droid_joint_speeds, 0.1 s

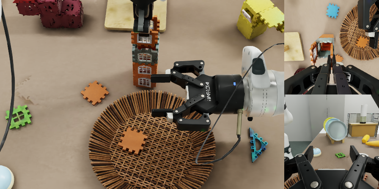R joints 0 2 16 -144 102 98 -147, 391 -4 185, -5 100 -1, 100 5 -1, 72. L joints -20 16 -20 -90 7 105 54, 526 19 211, 1 -1 -100, -100 6 -1, 6. Camera -7 2 867, 50 2 -86, 4 -100 0

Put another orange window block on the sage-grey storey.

[0.00, 0.00, 0.00, 0.00, 0.00, 0.00, 0.00, 0.18, 0.00, -0.01, 0.00, -0.02, 0.00, 0.01, -0.01, 1.00]
